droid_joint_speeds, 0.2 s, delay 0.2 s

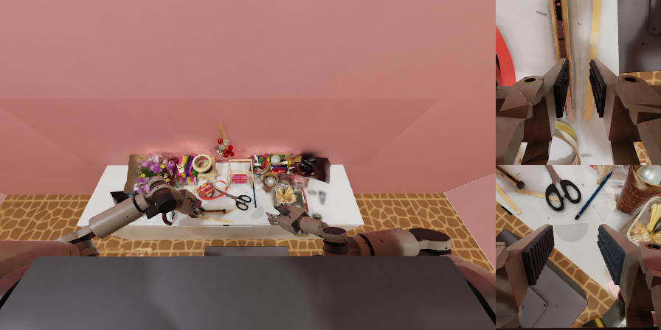R joints 132 -77 -7 106 4 -71 -118, 343 -111 165, 44 37 -82, 65 -76 0, 40. L joints -104 -85 144 -86 -20 75 42, 374 221 51, -2 -27 -96, -100 6 0, 18. Base. Head 0 58. Camera 129 -2 878, 53 0 -85, 0 -100 0

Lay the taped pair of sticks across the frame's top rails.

[0.00, 0.00, 0.00, 0.00, 0.00, 0.00, 0.00, 0.47, 0.05, -0.59, 0.04, 0.45, 0.62, 0.43, -0.03, 0.76, 0.000, 0.000, 0.00, 0.00, 0.00]
